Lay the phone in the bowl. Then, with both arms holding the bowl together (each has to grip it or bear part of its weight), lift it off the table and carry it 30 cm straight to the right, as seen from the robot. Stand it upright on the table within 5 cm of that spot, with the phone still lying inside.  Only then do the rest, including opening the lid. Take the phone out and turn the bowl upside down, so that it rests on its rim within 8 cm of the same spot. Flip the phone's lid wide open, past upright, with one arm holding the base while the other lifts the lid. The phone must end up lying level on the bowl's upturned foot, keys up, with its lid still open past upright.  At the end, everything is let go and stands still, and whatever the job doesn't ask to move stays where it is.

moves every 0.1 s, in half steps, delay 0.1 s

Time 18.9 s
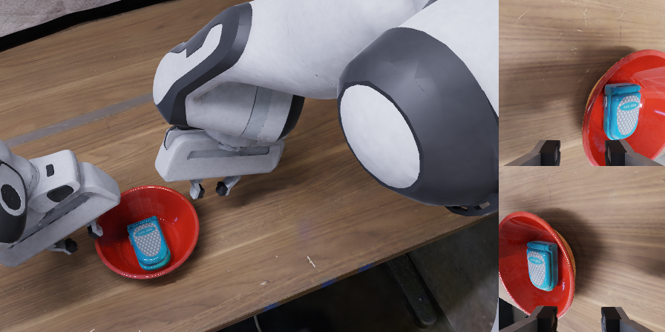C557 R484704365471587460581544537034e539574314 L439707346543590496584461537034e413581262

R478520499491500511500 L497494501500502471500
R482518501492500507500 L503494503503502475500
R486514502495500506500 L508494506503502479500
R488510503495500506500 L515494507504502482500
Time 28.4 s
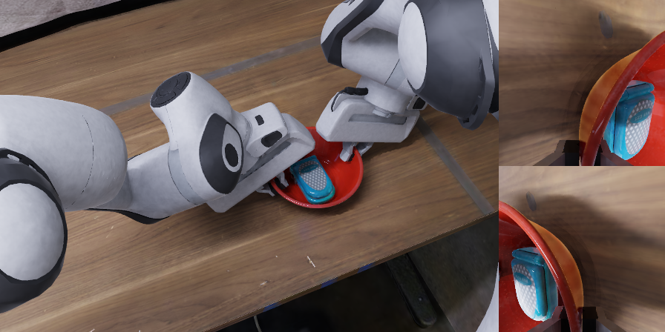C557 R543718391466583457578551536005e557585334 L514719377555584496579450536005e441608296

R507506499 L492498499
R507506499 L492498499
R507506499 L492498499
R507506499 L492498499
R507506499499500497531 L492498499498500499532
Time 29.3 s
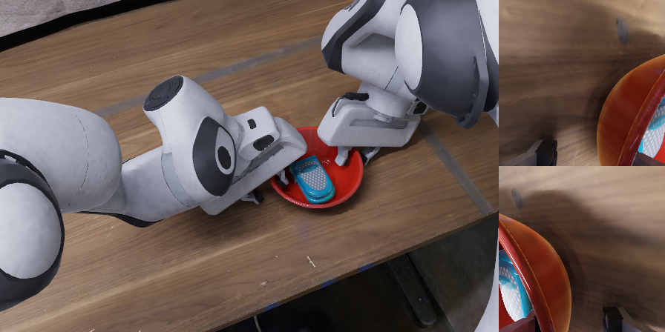C557 R544721391466584457579550535036e557587335 L510721377554584496579451536037e440608296

R496478498 L516478498
R497480497 L510482498
R497482492 L501488498
R499486493 L496492500
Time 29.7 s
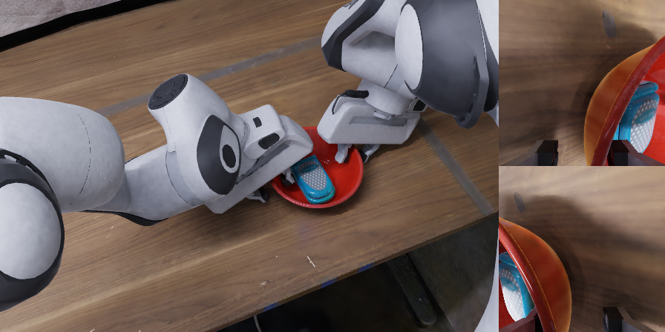C557 R544720392466584457579550536036e557587335 L513720377555583496579449534036e440608296

R506470501 L484472502
R513454510 L475452502
R529430524 L468432503
R544412540 L469420501
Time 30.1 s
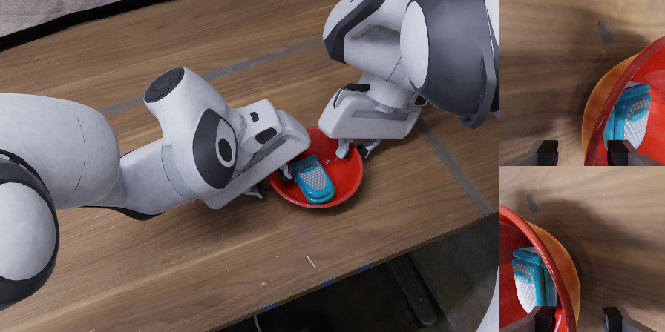C557 R544716393466583456578551537036e558585333 L511716378555583496579450534036e440606295

R565422545506504492500 L488438497499496508506
R579442544513506486500 L511462494499494517506
R575466534514506484500 L526484490499494522506
R576480530517506481500 L539500491499494530509
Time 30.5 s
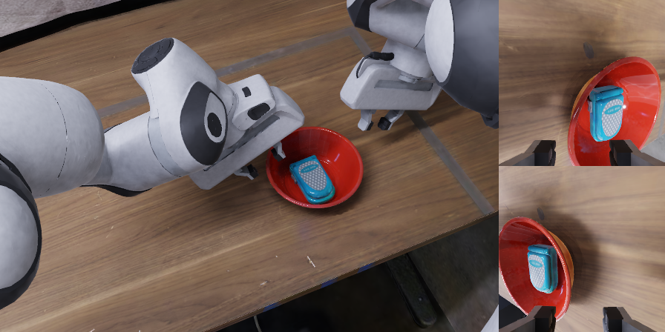C557 R554703399469586460580547538036e561581329 L509706380553585496580452535040e440600292

R578488531523508478500 L541506497501494538509
R575490529525508478500 L538504504502496538506
R579486525526508477500 L538500513504496539508
R580482521526508477500 L538498517504496539508
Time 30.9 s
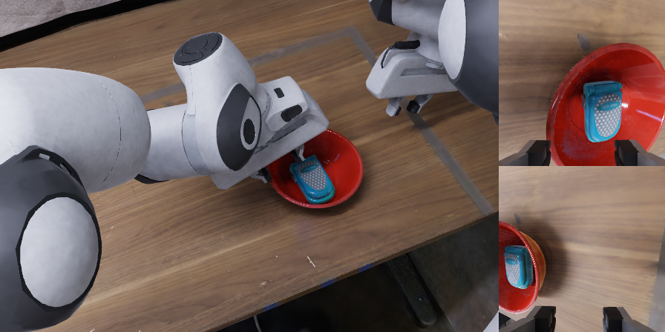C557 R566700405476592470584535541036e563578327 L516707379540592496586464537048e451597292

R577480519525508478500 L534498518505496537506
R573480518525508478500 L533500519503496537508
R568482515524508480500 L531500519504496535508
R560486512522506481500 L527502517504496530505
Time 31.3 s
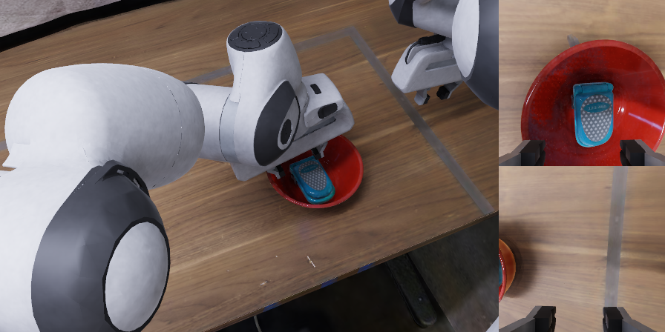C557 R578697409486597482588521543036e564576325 L521706380524597497590479538058e462597291

R549490509518506484500 L523504517504496526500
R535494505512506488500 L518508515504496520500
R527496503512506488500 L513510515503498517508
R523496502511506490500 L511514514503498517508
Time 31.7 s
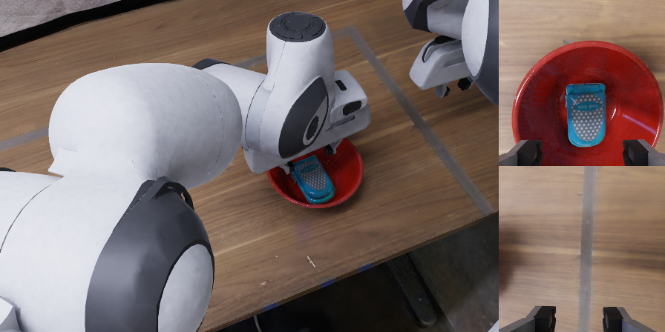C557 R586695412492599491589511543036e565575323 L525704381513599498591489540060e469597290

R522498501511504490500 L511516514503498517506
R520496500510504492500 L513518515504498515500
R520496500510504492500 L515520516504498515500
R518496499509506491500 L515522516503498512500
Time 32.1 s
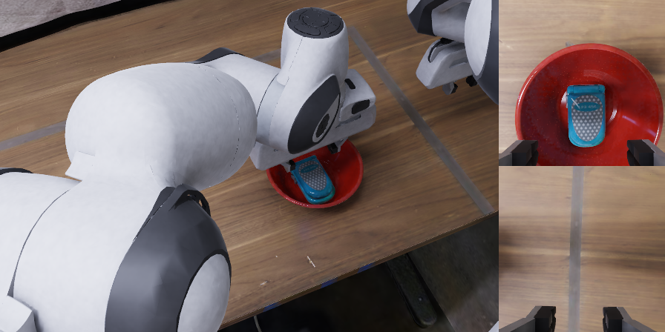C557 R589694413495600495590506543036e565574323 L526703381507600498591495540066e471598289

R518496499509506491500 L515522516503498512500
R512498497508504493500 L513522515504500511500
R507500494507504494500 L511522514503500508500
R503502493504504495500 L509522513504500506500
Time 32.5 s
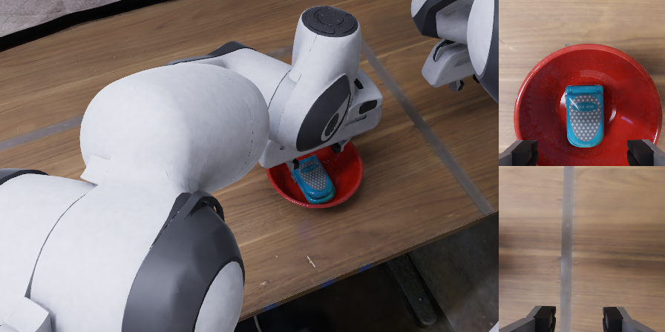C557 R592693414498600498591503542036e566574322 L527703382503600498591498541066e474598289

R501502494504504495500 L507522514504500506500
R501502494 L505522513504500506500
R499502493 L506522511504500506500
R499502493 L508520510
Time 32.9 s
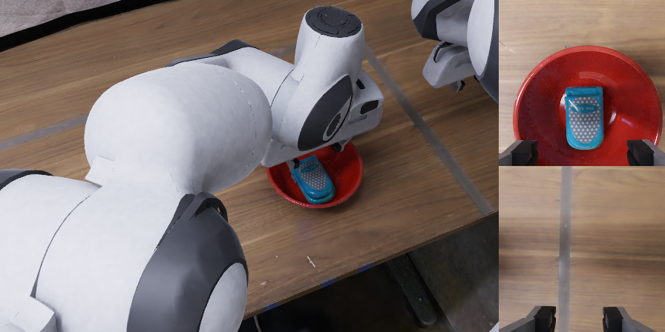C557 R592693414499600500591501542036e565574322 L527703382501600499591499541066e474599290

R498500495 L507516508
L504508506
hold
L497496501
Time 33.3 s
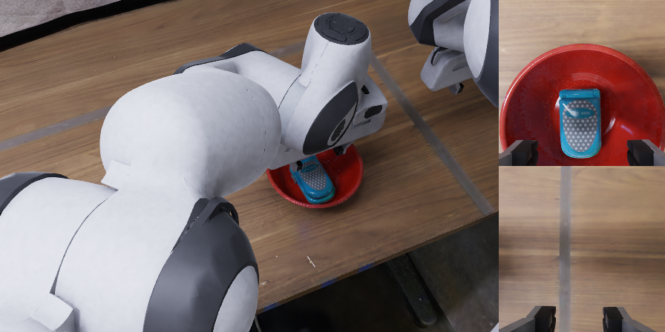C557 R591694413500600500591500541036e565573321 L528706383500600500591501541066e476602291

L496494498
L497494497
L497496497
L497496497
L497496497
L497496497
L497496497
L497496497
L498512495
L499528493498498499500
L498548490
L500564491
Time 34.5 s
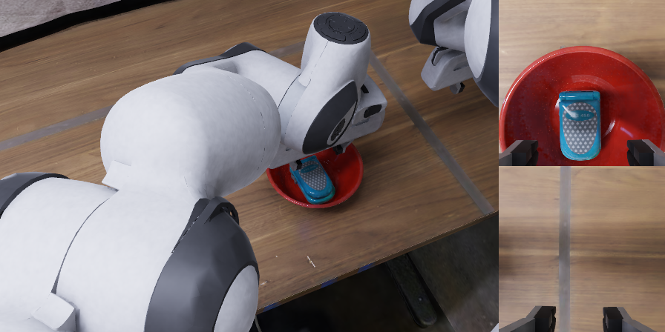C557 R592693413500600501591500541036e565573321 L528707384499600499591501541066e476602291

L501570492
L503558497
L505550498
L504542500503498499500
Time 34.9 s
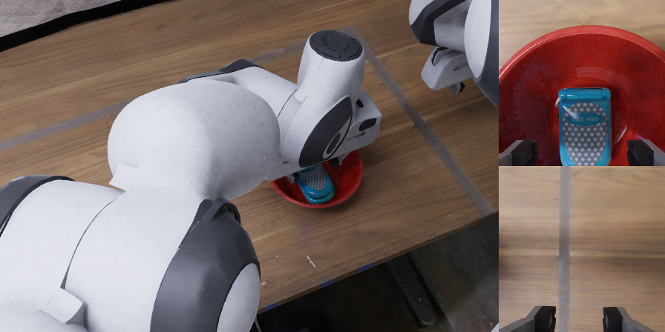C557 R592693413500600501591500541036e565573321 L528714382500600498591501541066e476605292

L506538501
L505536502
L506536501
L506532501
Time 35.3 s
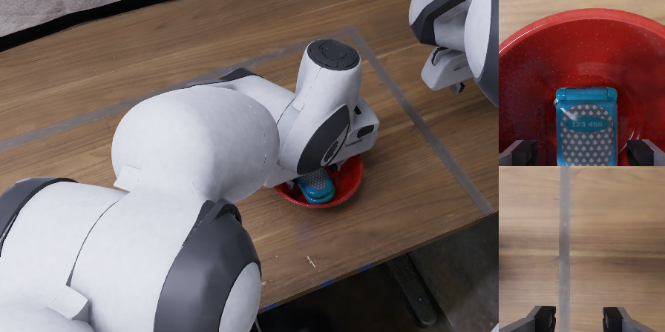C557 R592693413500600501591500541036e565573321 L527718382500600498591501542066e476607293

L506532501
L507532503
L507528503
L507524503
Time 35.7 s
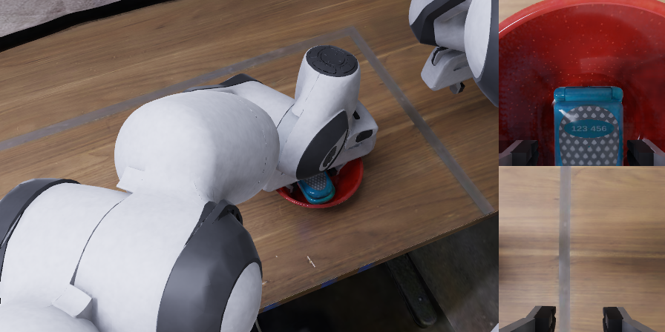C557 R592693413500600501591500541036e565573321 L527720381500600498591501542066e477608293

L506520505
L506518505
L506516505
L506516505
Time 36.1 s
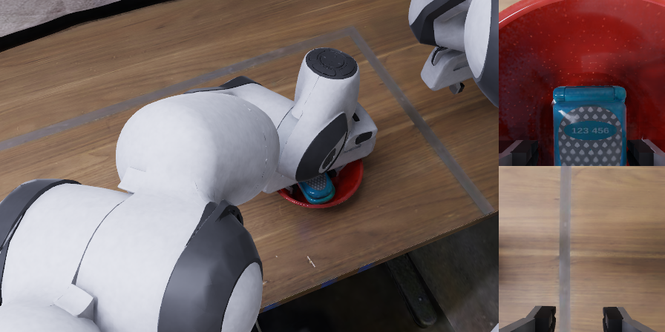C557 R592693413500600501591500541036e565573321 L527721381500600498591501542066e477609294

L507516503
L507512503
L505506504
L502500505
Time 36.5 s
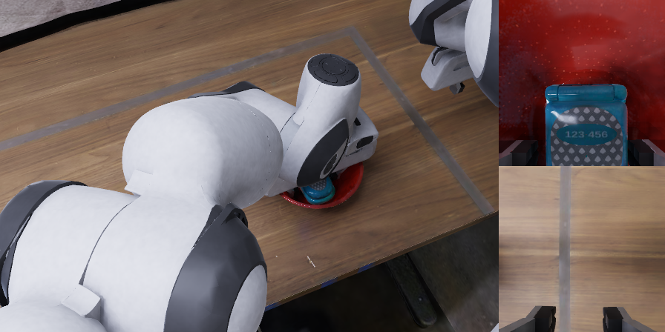C557 R592693413500600501591500541036e565573321 L528723381500600499591500542066e478610294

L499498506
L498498504
hold
hold
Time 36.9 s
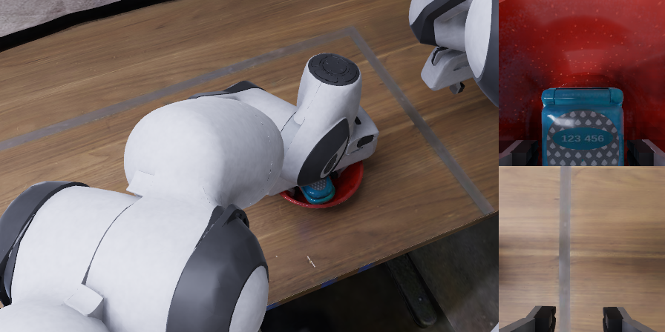C557 R592693413500600501591500541036e565573321 L528723382500600500591500542066e478610294

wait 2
L499500497500500500495
L499500497500500500495
L499500497500500500493
L499500497500500500493
